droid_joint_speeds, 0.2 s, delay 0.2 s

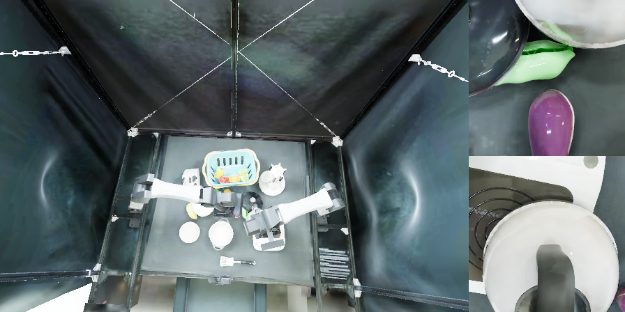R joints 17 100 93 -83 3 -84, -58 -149 162, 4 1 -100, -25 97 0, 56. L joints 0 114 91 -43 2 3, -16 25 77, -5 -41 -91, -100 10 1, 47. Camera -268 -30 1331, 39 1 -92, 2 -100 0

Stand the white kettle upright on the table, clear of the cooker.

[0.00, 0.00, 0.01, -0.01, 0.00, 0.00, 0.25, 0.00, 0.02, 0.01, -0.04, 0.01, 0.02, 0.36]
